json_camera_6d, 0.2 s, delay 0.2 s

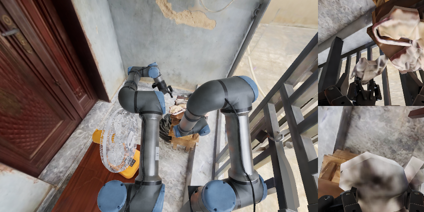R 212 190 1221, -12 56 82, -99 -3 -13, 56. L 77 -47 1258, 41 86 30, 75 -51 42, 82. Camera 1153, 0 -63 -77
{"right": {"position": [0.212, 0.190, 1.221], "rotation": [0.051, 0.827, -0.560, -0.991, -0.026, -0.128], "gripper": 0.056}, "left": {"position": [0.077, -0.047, 1.258], "rotation": [-0.511, -0.055, 0.858, 0.753, -0.510, 0.416], "gripper": 0.082}}

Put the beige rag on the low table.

{"right": {"position": [0.156, 0.081, 1.248], "rotation": [0.420, 0.855, -0.303, -0.880, 0.303, -0.366], "gripper": 0.016}, "left": {"position": [0.077, -0.047, 1.258], "rotation": [-0.510, -0.055, 0.858, 0.753, -0.510, 0.415], "gripper": 0.082}}
